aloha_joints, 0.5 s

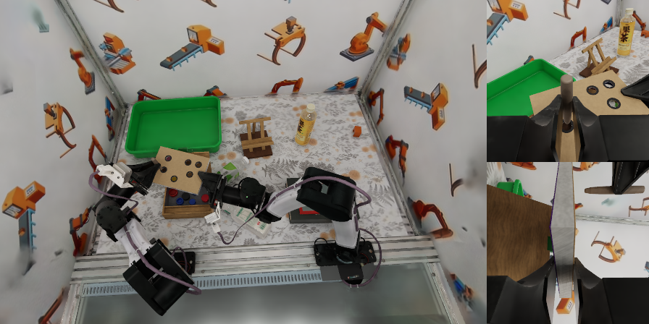R joints 65 112 46 69 -8 -98, 230 162 185, 29 95 6, -17 -2 99, 17. L joints 43 48 15 81 80 -39, 234 288 275, 75 -64 15, -63 -77 -13, 11. Camera -193 27 950, 52 -1 -85, -5 -100 -2
[0.746, 0.839, 0.267, 1.416, 1.398, -0.678, 0.11, 1.142, 1.946, 0.807, 1.208, -0.137, -1.703, 0.17]

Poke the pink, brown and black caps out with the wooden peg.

[0.747, 0.839, 0.267, 1.421, 1.398, -0.678, 0.04, 1.142, 1.946, 0.807, 1.211, -0.150, -1.698, 0.00]
